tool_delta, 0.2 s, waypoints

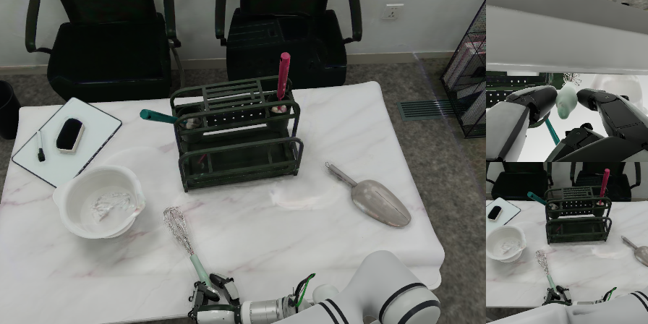R -95 1051 264, -40 27 87, -90 5 -43, 21, tips 32 69 158, 30 115 166, 8 89 98, -11 88 90, -30 88 85. Camera 1081, 0 86 51, 100 0 0

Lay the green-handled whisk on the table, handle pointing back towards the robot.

R510500504500500500479t500499500i500500500
